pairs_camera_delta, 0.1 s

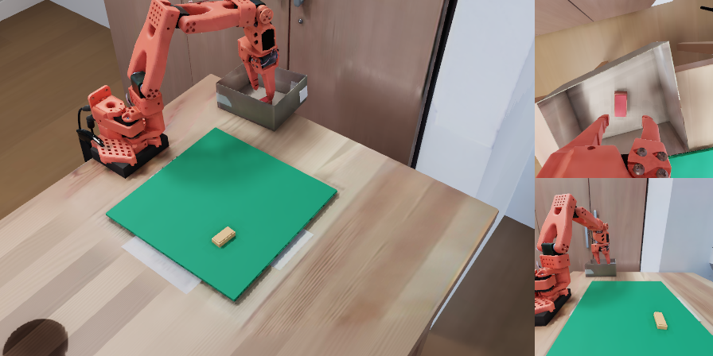R -10 -160 1042, 3 72 70, 64 52 -57, 32. Camera 671, -1 -71 -71

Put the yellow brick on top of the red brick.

position x=+10 y=-18 z=-42 rotation rx=+1.2 ry=+0.9 rz=-2.1 grip=-1
